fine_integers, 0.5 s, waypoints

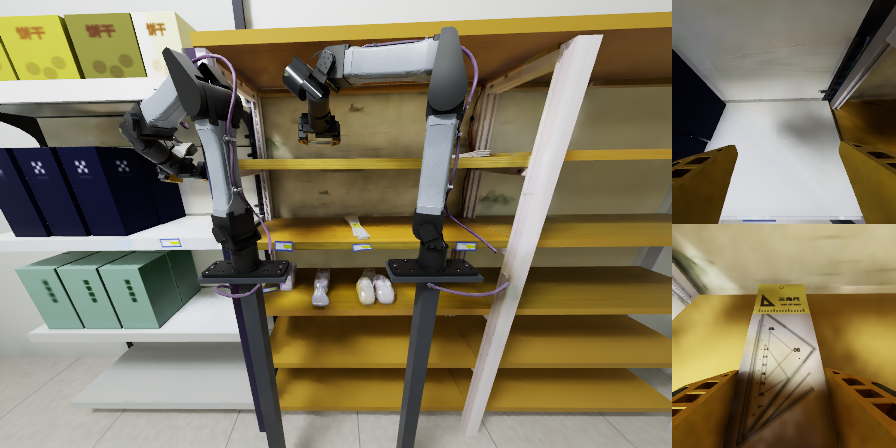R 262 58 323, 86 8 -51, 7 -100 -4, 74. L 272 510 209, 83 0 -56, 1 -100 1, 93. Camera -445 -4 264, 95 2 -31, 1 -100 -2
26157,5762,32275,-26710,-610,-15234,7381,27231,51042,20879,27690,218,14726,9277

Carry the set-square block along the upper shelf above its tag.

24096,10994,31810,-27290,-247,-15732,3286,27217,51053,20882,27685,220,14737,9300
